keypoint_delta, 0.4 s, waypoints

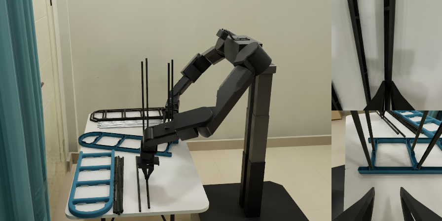R 12 831 2063, -21 44 -87, -97 0 24, 40. L -89 888 1529, -8 100 2, 99 8 9, 9. Camera 917, 0 34 94, 100 0 0

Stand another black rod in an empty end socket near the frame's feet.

R500500500496500501504500499 L440396534463475593483477584
